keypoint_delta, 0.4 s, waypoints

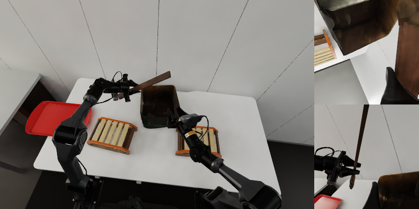R 98 661 410, -40 -1 92, 85 37 38, 50. L -85 707 570, 73 57 37, -14 -42 90, 27. Camera 1022, 2 83 56, 100 -3 0

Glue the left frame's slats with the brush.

R461501527516458500506459500 L535474490520489474516464522
